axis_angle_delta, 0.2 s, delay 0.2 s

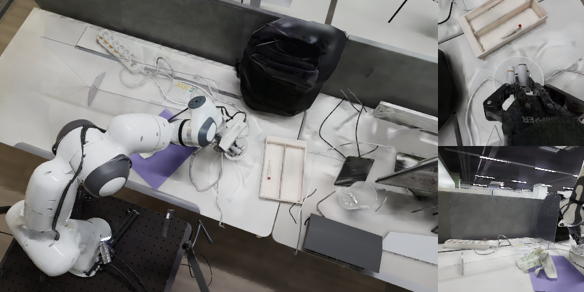R 539 -426 63, -8 -46 -89, -93 36 -10, 30. Camera 172 -488 1243, 29 10 -95, 32 -95 0

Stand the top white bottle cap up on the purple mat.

position: -0.8 0.5 3.2; rotation: 0.25 -0.96 -0.13 0.3; gripper: 0.0
